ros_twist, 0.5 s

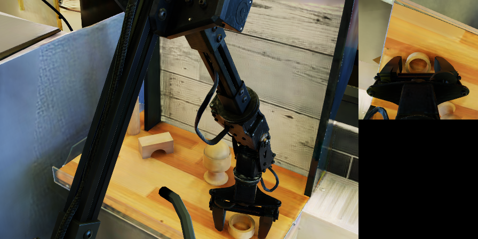R 308 -8 15, 0 0 -100, -38 93 0, 55. Camera -125 -213 507, 67 50 -55, 59 -81 0

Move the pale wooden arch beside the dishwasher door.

twist: {linear: {x: 0.011, y: 0.034, z: 0.101}, angular: {x: 0.00, y: 0.01, z: -0.30}}
gripper: {position: 0.055}
